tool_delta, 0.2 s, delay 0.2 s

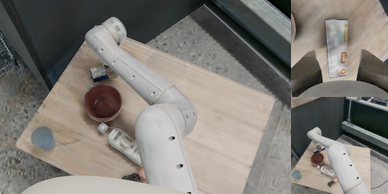R -142 1218 709, -7 98 19, -32 -21 92, 76. Camera 1272, 0 90 43, 100 0 0

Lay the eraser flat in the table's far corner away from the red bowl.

R498498511500500500500
